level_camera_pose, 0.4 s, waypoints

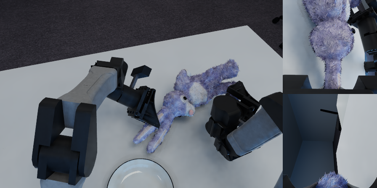R 314 546 465, 74 6 67, 0 100 -8, 50. L 40 590 357, 84 54 -9, 40 -72 -57, 24. Camera 645, 0 78 63, 100 0 0
R578637366574506567500600492050 L510647339584554491540428443024

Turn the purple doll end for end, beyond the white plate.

R579637366574506567501599490011 L510648338584553489539427444044
